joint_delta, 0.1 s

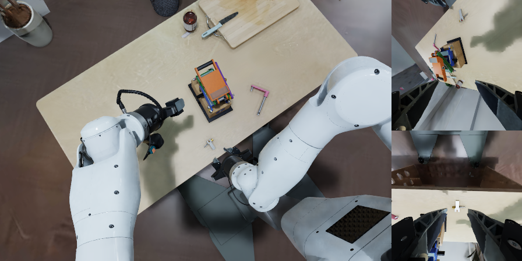R joints 13 -104 -39 -107 -8 35 54, 304 104 72, 47 3 -88, -8 100 0, 40. L joints -37 -41 61 -86 51 -37 25, 504 175 242, 25 -63 -74, 36 77 -53, 77. Camera 304 207 903, 14 -9 -99, -52 -85 0

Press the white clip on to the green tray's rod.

R489501495517500490494493 L500500500500500500500501
